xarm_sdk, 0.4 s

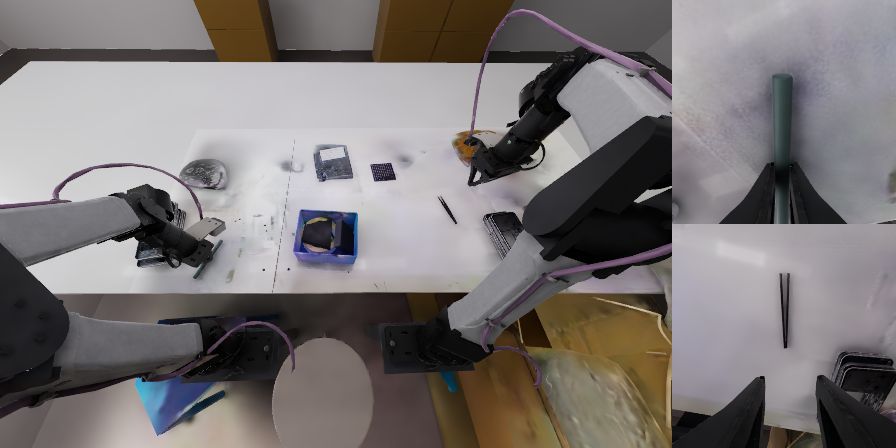R 366 -395 153, 0 -1 -100, 26 -97 1, 31. L 220 342 15, -1 1 -100, -41 -91 0, 8. Camera 53 -6 550, 44 -3 -90, -3 -100 2
right.set_servo_cartesian([366.3, -394.8, 153.5, 179.6, 0.2, 15.0])
right.set_gripper_position(294)
left.set_servo_cartesian([220.4, 342.1, 15.3, -179.8, 0.6, -24.1])
left.set_gripper_position(80)

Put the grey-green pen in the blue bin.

right.set_servo_cartesian([366.3, -394.8, 153.4, 179.6, 0.2, 15.0])
right.set_gripper_position(292)
left.set_servo_cartesian([218.8, 335.6, 42.5, -180.3, 0.7, -22.8])
left.set_gripper_position(0)
